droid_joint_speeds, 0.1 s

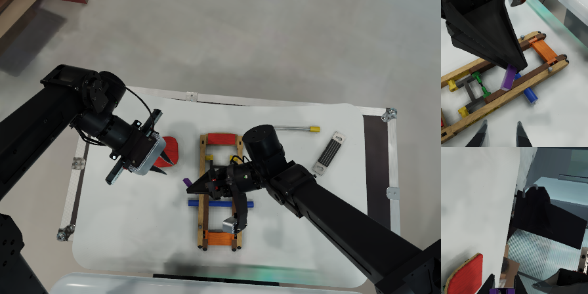R joints 34 116 63 1 -58 -144, 274 61 130, -24 88 -41, -18 37 91, 14. L joints -9 122 91 -79 48 119, 317 126 149, -37 -71 -60, -88 47 -1, 20. Camera 226 3 759, 22 1 -98, 7 -100 0

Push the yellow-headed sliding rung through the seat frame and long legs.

[0.07, -0.51, -1.18, 1.81, 0.65, -0.55, 1.00, -0.05, 0.01, 0.05, -0.08, 0.10, -1.57, 0.77]
